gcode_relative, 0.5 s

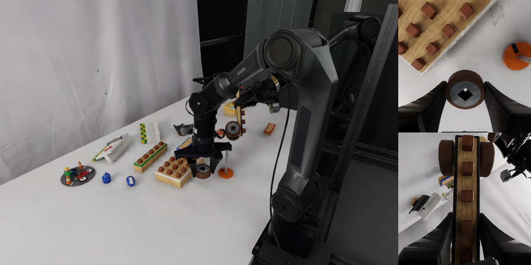R 288 -27 184, 56 70 -45, -30 67 67, 31. L 272 229 63, 5 -4 -100, -62 -78 0, 51. Camera -47 715 497, 50 -73 -47, -83 -56 0

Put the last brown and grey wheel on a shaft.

T1 G91 G1 X0.0 Y0.0 Z0.0 A0.1 B0.0 C-0.1 S0.0
T2 G91 G1 X15.5 Y-30.3 Z48.9 A-6.5 B-3.8 C2.6 S10.6
